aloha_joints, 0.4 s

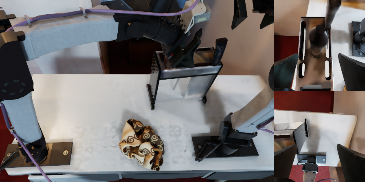R joints -10 86 110 -88 -5 -10, 275 -351 302, 44 0 -90, 2 -100 1, 87. L joints -59 104 94 -21 23 12, 215 -168 242, 7 -88 -47, -100 -9 1, 87. Camera -200 18 653, 56 -5 -82, -5 -100 3
[-1.035, 1.820, 1.648, -0.360, 0.394, 0.217, 1.00, -0.178, 1.507, 1.926, -1.540, -0.082, -0.178, 1.00]

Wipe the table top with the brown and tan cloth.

[-1.049, 1.871, 1.705, -0.371, 0.379, 0.205, 1.00, -0.178, 1.507, 1.926, -1.540, -0.082, -0.178, 1.00]
